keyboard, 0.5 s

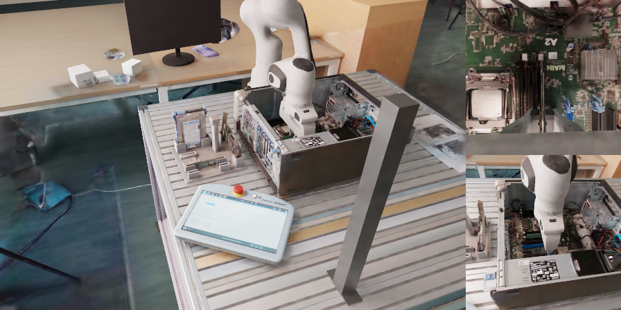R 221 763 1117, 0 100 2, 33 2 -94, 7. Camera 812, 0 60 80, 100 0 0

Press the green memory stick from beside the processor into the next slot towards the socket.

> r21 z2
